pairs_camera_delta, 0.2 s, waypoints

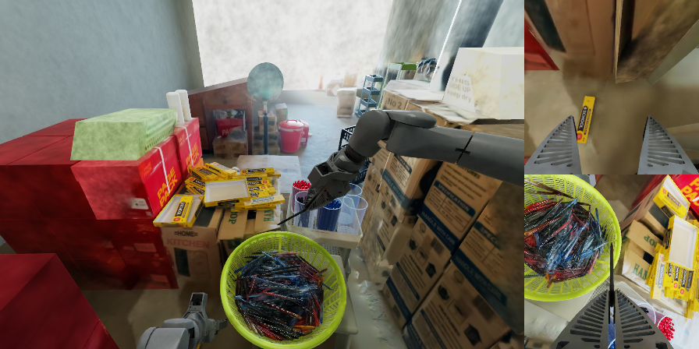R 158 107 708, -32 65 69, -42 -75 52, 7. L -194 539 770, 1 49 87, 100 -1 -1, 119. Base. Camera 670, -1 -86 -51

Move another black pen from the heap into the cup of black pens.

R: position x=+6 y=-28 z=+8 rotation rx=+6.9 ry=-2.9 rz=-10.5 grip=-4 | L: position x=+0 y=+0 z=+0 rotation rx=-0.1 ry=+0.0 rz=+0.0 | base forward=+0 left=+0 turn_left=+0.0
